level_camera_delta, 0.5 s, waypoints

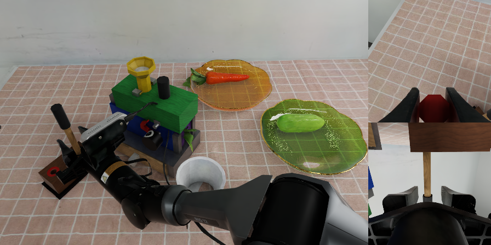R -244 410 364, -75 -1 66, -66 -1 -75, 42. L -352 221 326, -27 66 70, 94 0 35, 19. Camera 529, -2 71 70, 100 3 0

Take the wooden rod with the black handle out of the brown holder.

R480506521499501499501 L500500500500500500481
